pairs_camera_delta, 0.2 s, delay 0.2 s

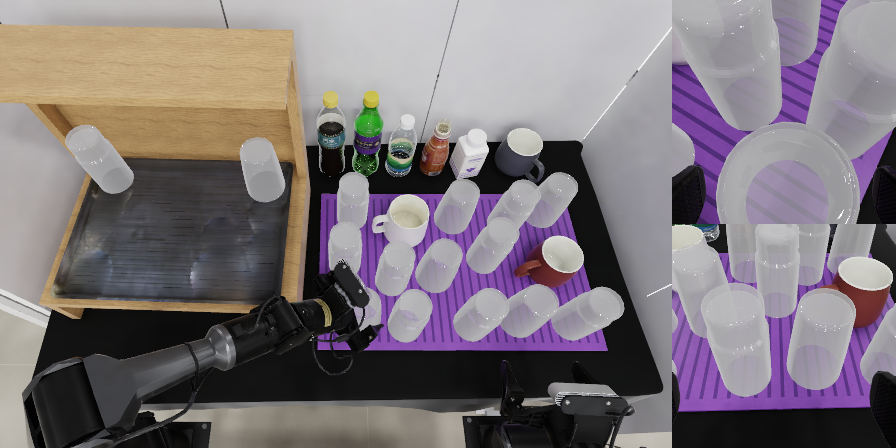R 311 222 642, 3 -54 84, 100 3 -1, 101. L 48 149 773, 58 3 81, 51 76 -40, 88. Camera 865, -1 -46 -89

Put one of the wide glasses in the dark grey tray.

L: position x=-1 y=+1 z=+1 grip=-57
